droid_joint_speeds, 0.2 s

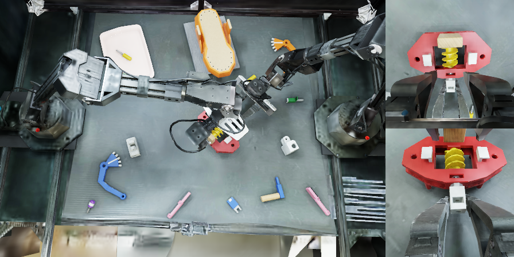R joints -34 14 49 -93 -57 29, 19 -110 34, -59 63 -51, 72 69 2, 20. L joints -3 37 -32 1 82 133, -24 -68 93, 2 -1 -100, 74 67 0, 39. Camera -284 22 937, 28 0 -96, 2 -100 1

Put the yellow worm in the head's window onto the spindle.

[-0.02, 0.06, -0.11, -0.19, -0.09, 0.37, 1.00, -0.01, -0.16, 0.23, 0.01, -0.04, -0.34, 0.43]
